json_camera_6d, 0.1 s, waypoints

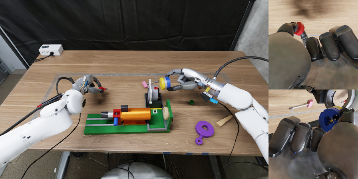R 163 -23 710, -78 43 45, 4 76 -65, 56, tips -63 -134 229, -61 -202 229, -27 -140 130, -8 -146 121, 9 -152 116. L -167 -1 791, 38 43 82, -53 -62 58, 4, tips -53 164 213, -54 177 214, -28 152 127, -8 158 118, 9 162 111. Camera 642, -2 -67 -74
{"right": {"position": [0.163, -0.023, 0.710], "rotation": [0.623, 0.490, 0.610, 0.038, 0.760, -0.649], "gripper": 0.056, "thumb": [-0.063, -0.134, 0.229], "index": [-0.061, -0.202, 0.229], "middle": [-0.027, -0.140, 0.130], "ring": [-0.008, -0.146, 0.121], "little": [0.009, -0.152, 0.116]}, "left": {"position": [-0.167, -0.001, 0.791], "rotation": [-0.753, 0.658, 0.008, -0.535, -0.619, 0.575], "gripper": 0.004, "thumb": [-0.053, 0.164, 0.213], "index": [-0.054, 0.177, 0.214], "middle": [-0.028, 0.152, 0.127], "ring": [-0.008, 0.158, 0.118], "little": [0.009, 0.162, 0.111]}}

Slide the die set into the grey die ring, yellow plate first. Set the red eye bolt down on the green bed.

{"right": {"position": [0.154, 0.024, 0.736], "rotation": [0.580, 0.543, 0.607, 0.010, 0.740, -0.672], "gripper": 0.048, "thumb": [-0.064, -0.133, 0.229], "index": [-0.061, -0.202, 0.229], "middle": [-0.027, -0.140, 0.130], "ring": [-0.008, -0.146, 0.122], "little": [0.009, -0.152, 0.116]}, "left": {"position": [-0.065, 0.002, 0.806], "rotation": [-0.818, 0.564, 0.116, -0.383, -0.684, 0.620], "gripper": 0.000, "thumb": [-0.053, 0.163, 0.214], "index": [-0.054, 0.177, 0.214], "middle": [-0.028, 0.152, 0.127], "ring": [-0.009, 0.158, 0.118], "little": [0.009, 0.162, 0.111]}}
